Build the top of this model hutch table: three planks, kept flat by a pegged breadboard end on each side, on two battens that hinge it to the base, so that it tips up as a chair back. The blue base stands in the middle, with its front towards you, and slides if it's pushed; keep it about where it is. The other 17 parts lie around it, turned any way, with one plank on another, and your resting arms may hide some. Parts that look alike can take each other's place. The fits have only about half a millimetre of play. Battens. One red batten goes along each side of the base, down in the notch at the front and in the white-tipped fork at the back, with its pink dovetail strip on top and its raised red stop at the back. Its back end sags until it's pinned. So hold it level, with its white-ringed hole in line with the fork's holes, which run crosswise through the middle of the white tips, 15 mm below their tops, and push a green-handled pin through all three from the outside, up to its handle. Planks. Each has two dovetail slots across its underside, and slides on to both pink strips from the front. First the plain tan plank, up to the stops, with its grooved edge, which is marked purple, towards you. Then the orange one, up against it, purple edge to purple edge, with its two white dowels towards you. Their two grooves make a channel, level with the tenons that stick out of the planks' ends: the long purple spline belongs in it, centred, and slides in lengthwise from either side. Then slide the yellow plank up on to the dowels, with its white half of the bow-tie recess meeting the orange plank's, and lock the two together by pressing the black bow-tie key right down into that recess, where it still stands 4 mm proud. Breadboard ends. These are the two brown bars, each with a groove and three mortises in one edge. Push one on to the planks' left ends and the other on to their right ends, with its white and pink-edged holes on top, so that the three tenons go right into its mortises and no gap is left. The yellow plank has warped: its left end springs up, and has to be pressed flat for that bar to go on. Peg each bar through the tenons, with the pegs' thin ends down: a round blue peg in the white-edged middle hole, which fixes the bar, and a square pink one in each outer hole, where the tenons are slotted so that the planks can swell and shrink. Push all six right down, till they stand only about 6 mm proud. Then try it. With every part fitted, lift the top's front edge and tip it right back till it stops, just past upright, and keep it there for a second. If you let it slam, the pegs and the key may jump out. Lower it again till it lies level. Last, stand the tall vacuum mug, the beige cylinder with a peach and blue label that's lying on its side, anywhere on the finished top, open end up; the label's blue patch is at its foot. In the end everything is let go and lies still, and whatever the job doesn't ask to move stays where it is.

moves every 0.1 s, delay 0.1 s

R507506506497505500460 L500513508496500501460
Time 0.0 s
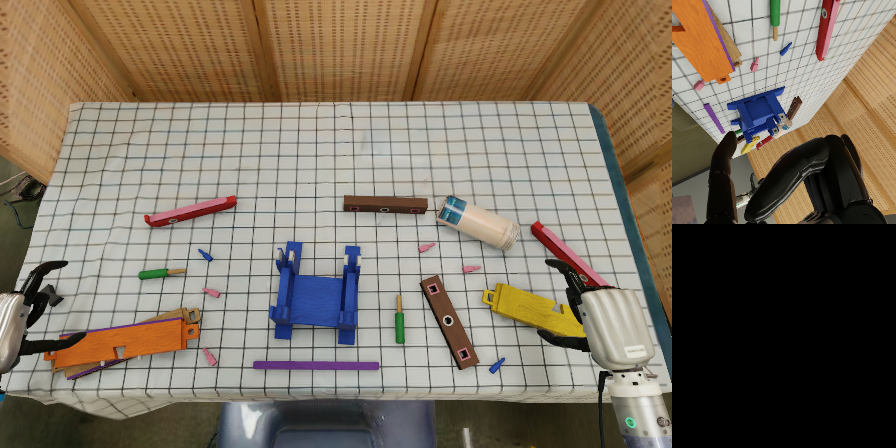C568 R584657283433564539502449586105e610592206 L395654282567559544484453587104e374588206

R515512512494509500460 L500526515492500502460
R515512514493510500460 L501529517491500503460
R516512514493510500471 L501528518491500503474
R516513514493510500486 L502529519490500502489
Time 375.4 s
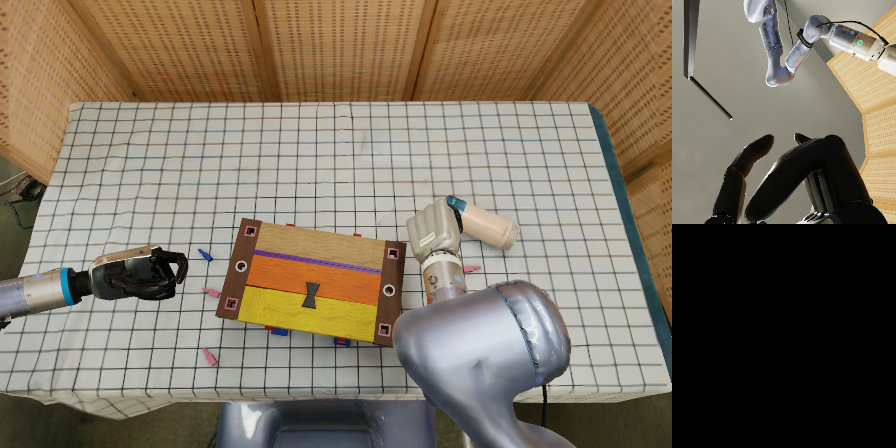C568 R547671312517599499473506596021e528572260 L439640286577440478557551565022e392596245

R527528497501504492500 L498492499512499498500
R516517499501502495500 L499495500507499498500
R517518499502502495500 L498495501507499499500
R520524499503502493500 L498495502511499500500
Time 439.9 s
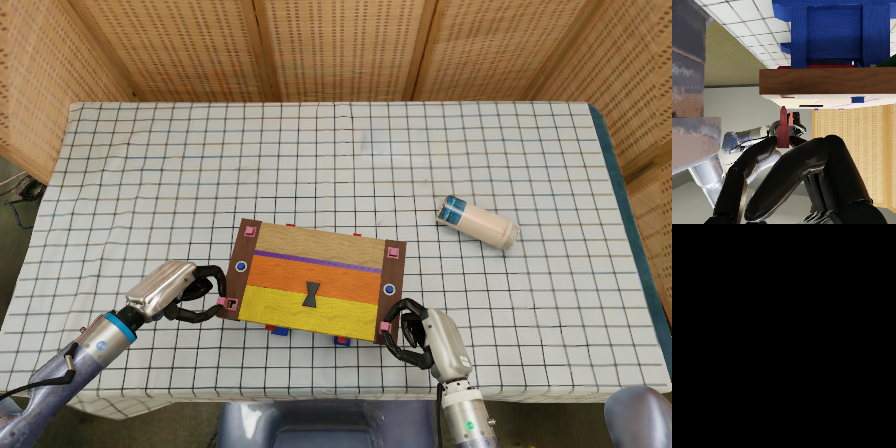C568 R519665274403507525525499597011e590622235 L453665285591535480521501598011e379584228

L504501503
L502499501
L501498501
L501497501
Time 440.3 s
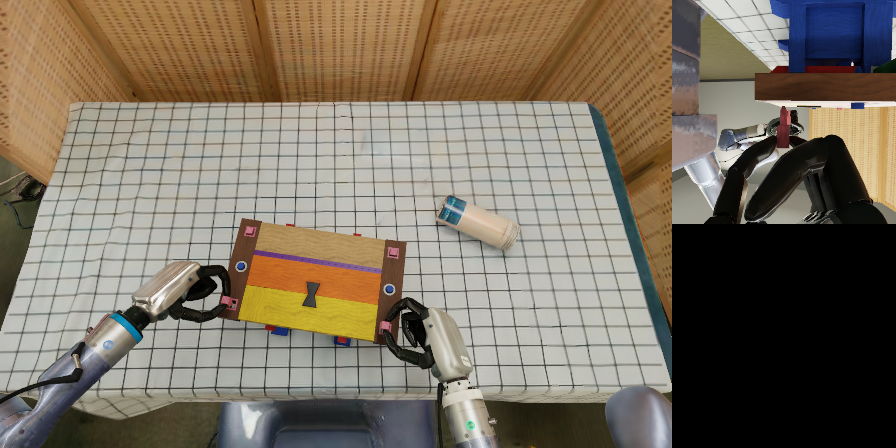C568 R520665274404507525525499597011e590622235 L453666285592534480520502598011e380586228

L501497501
L501497501
L500498501
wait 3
R503502500500500499494 L499502500500498499495
R506505500499500498494 L498505500501497499495
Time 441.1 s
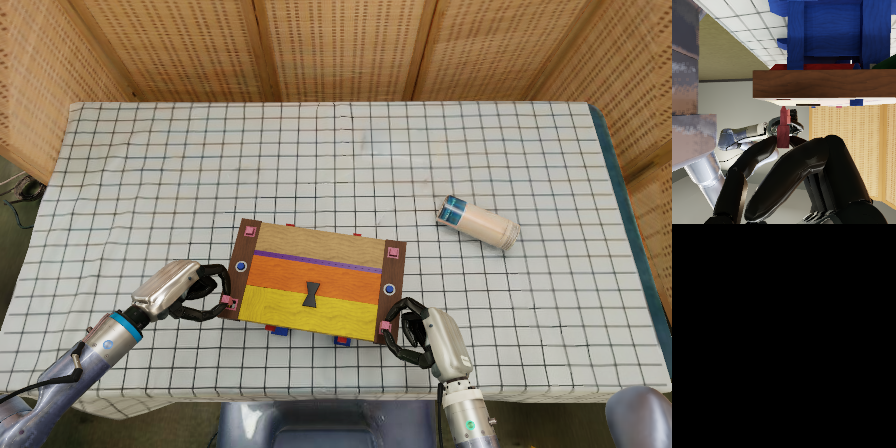C568 R520665275404507526525498597011e590622235 L453665285592534481520501598011e380586228

R504509499 L499509499
R501511498 L499511499
R499511498 L500511499
R499508498 L500507499
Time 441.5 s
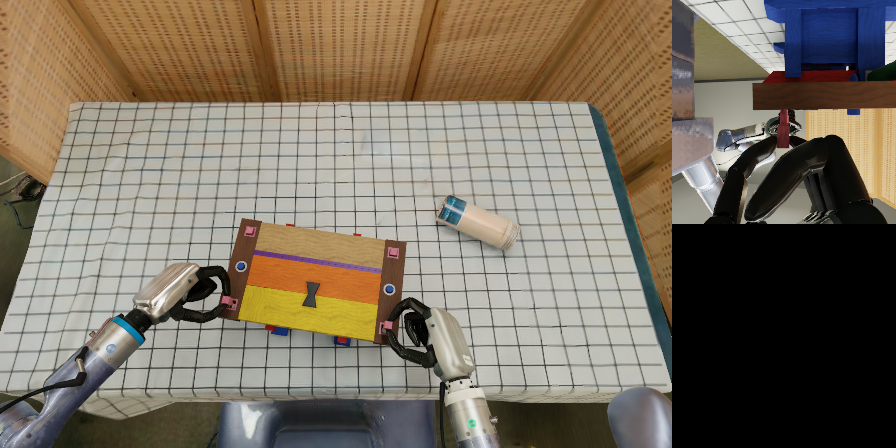C568 R521667275404508526526498597011e590622234 L453668285593533484518499598011e379590227

R499507499 L500506499
R499508499 L500508499
R500509499 L500509498
R500509499 L500508498
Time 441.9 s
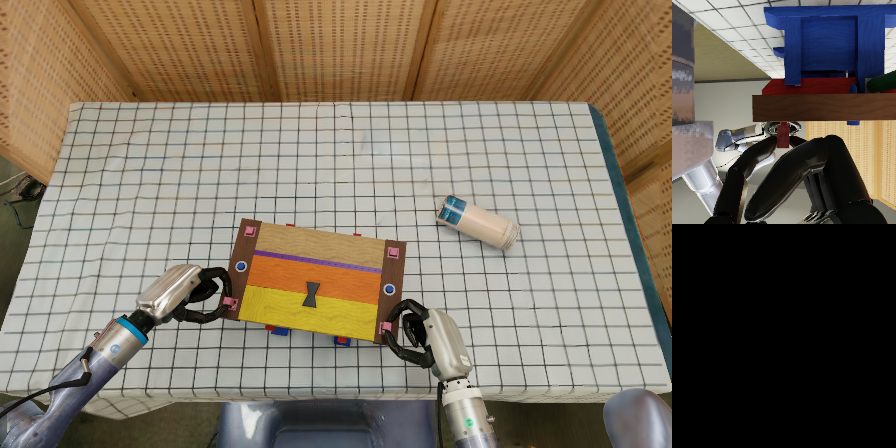C568 R521670275404508525525498597011e590623234 L453670285593533484518499598011e380592227

R500506498 L500506499
R499503498 L500503499
R499503498
R500503498
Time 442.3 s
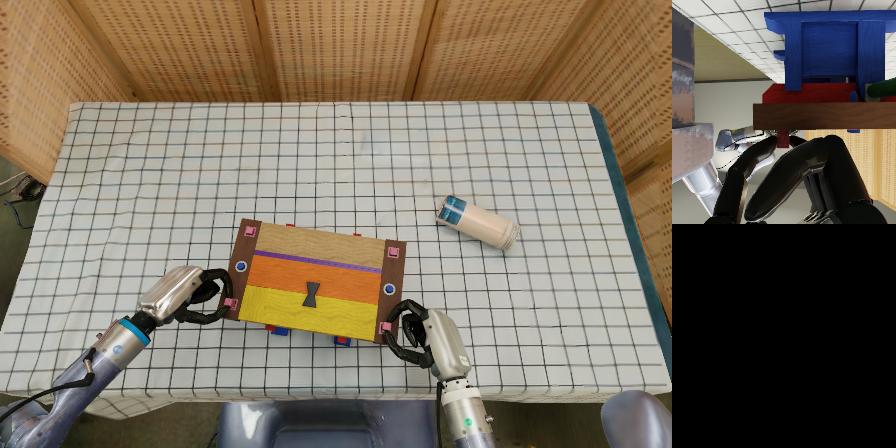C568 R521671275404508526526498597011e589624233 L453672285593533484518499598011e380593227

R500502498
R500502499
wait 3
R499500500500500500518 L500500500500500500518
R499500500500500500518 L500500500500500500518
